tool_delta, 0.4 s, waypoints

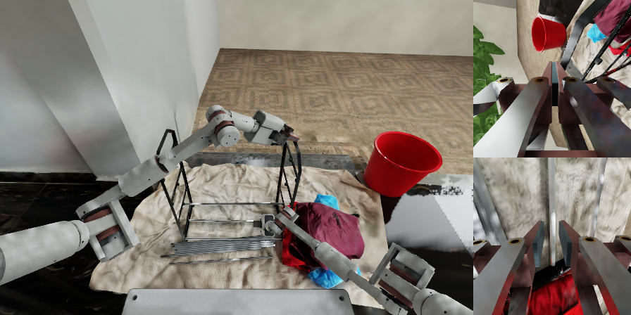R 121 981 539, -3 85 53, 1 -53 85, 19. L 185 469 558, 74 55 40, -48 84 -25, 0. Base. Camera 1029, 0 71 71, 100 0 0

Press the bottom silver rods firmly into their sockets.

R504500504501495500498 L500504501496500501500
